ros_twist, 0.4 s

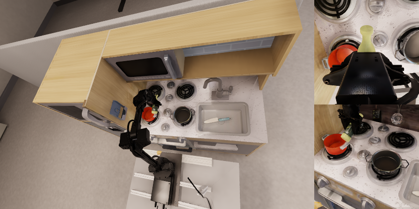R 316 88 182, 3 0 -100, -14 -99 0, 31. Camera 5 -249 940, 36 37 -86, 16 -93 -33

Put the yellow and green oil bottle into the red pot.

twist: {linear: {x: -0.037, y: 0.100, z: -0.083}, angular: {x: -0.02, y: -0.10, z: -0.05}}
gripper: {position: 0.017}
